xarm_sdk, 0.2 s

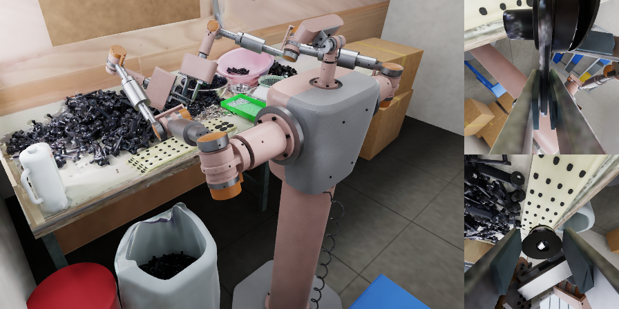R 557 107 199, -11 55 -83, -91 -39 -14, 38. L 512 144 201, -53 -71 -47, 21 -64 74, 6. Camera -487 752 740, 63 -53 -56, -64 -77 0
right.set_servo_cartesian([556.7, 107.2, 199.4, -170.1, 32.9, -61.1])
right.set_gripper_position(419)
left.set_servo_cartesian([512.2, 144.0, 201.1, 122.6, 29.0, -19.5])
left.set_gripper_position(69)

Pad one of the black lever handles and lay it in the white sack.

right.set_servo_cartesian([556.4, 108.4, 198.1, -169.9, 33.2, -60.8])
right.set_gripper_position(394)
left.set_servo_cartesian([513.0, 143.1, 202.3, 122.4, 28.8, -19.6])
left.set_gripper_position(0)
